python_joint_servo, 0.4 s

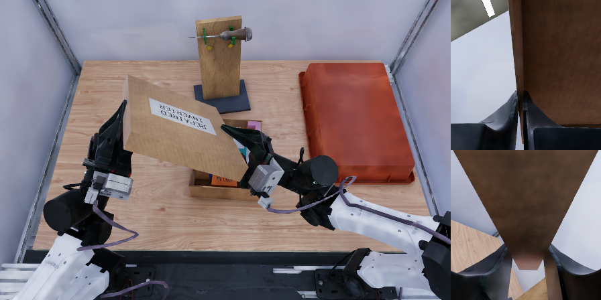R joints 50 70 35 58 -23 -42, 219 25 349, 24 90 37, 51 -44 73, 33. L joints -23 34 26 57 14 36, 213 198 451, 51 -46 73, -1 -85 -53, 4. Camera -164 10 947, 51 2 -86, 1 -100 -1
right.servo_j([0.876, 1.215, 0.619, 1.020, -0.406, -0.739])
right.gripper.move(0.033)
left.servo_j([-0.396, 0.601, 0.449, 1.001, 0.242, 0.625])
left.gripper.move(0.004)

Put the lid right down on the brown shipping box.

right.servo_j([0.876, 1.212, 0.619, 1.015, -0.405, -0.739])
right.gripper.move(0.000)
left.servo_j([-0.396, 0.601, 0.449, 1.001, 0.242, 0.623])
left.gripper.move(0.022)
